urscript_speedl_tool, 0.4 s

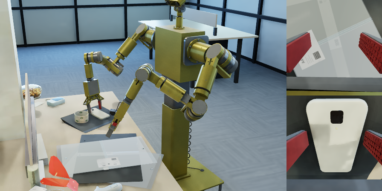R -311 841 2014, 12 99 -11, 68 0 73, 80. L -162 738 1496, -46 88 11, 18 -2 98, 73. Base. Camera 872, 0 34 94, 100 0 0

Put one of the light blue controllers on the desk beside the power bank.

speedl(in_tool([-0.011, 0.004, -0.098, -0.01, 0.02, -0.01]), a=5) # right
rq_move(0) # right
speedl(in_tool([-0.102, -0.273, -0.015, 0.37, -0.04, -0.71]), a=5) # left
rq_move(34) # left
set_base([0.000, 0.000, 0.000])
